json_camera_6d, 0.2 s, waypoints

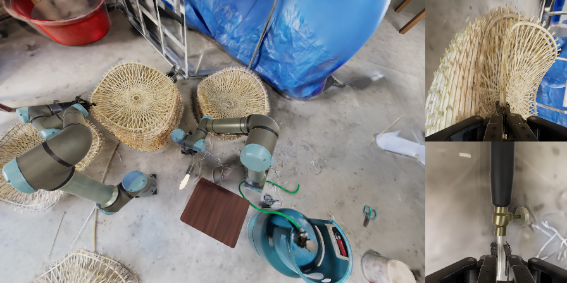R -144 92 1178, 17 41 89, 97 -22 -8, 10. L -762 -235 1016, 47 -37 80, 28 -80 -53, 3. Camera 1164, 9 -38 -92
{"right": {"position": [-0.144, 0.092, 1.178], "rotation": [-0.158, -0.884, 0.440, 0.973, -0.216, -0.085], "gripper": 0.010}, "left": {"position": [-0.762, -0.235, 1.016], "rotation": [-0.835, -0.476, 0.275, 0.279, -0.799, -0.533], "gripper": 0.003}}

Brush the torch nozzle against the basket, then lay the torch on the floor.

{"right": {"position": [-0.143, 0.093, 1.180], "rotation": [-0.158, -0.884, 0.440, 0.973, -0.216, -0.084], "gripper": 0.000}, "left": {"position": [-0.762, -0.234, 1.019], "rotation": [-0.835, -0.476, 0.275, 0.279, -0.799, -0.533], "gripper": 0.000}}
